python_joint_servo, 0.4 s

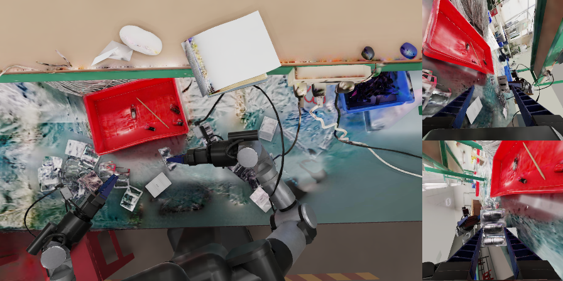R joints -4 -36 1 -109 -100 64 -79, 343 -90 144, 36 88 -31, 4 -35 -93, 50. L joints 8 33 4 -119 96 52 88, 358 119 166, 57 -79 -24, -19 -41 89, 89. Camera 279 -217 1071, 7 -3 -100, -39 -92 0
right.servo_j([-0.068, -0.620, 0.021, -1.908, -1.740, 1.111, -1.383])
right.gripper.move(0.050)
left.servo_j([0.142, 0.571, 0.073, -2.073, 1.679, 0.902, 1.537])
left.gripper.move(0.089)

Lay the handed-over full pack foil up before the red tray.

right.servo_j([-0.046, -0.475, 0.057, -1.850, -1.827, 1.091, -1.467])
right.gripper.move(0.008)
left.servo_j([0.097, 0.531, 0.048, -1.953, 1.841, 0.997, 1.572])
left.gripper.move(0.088)
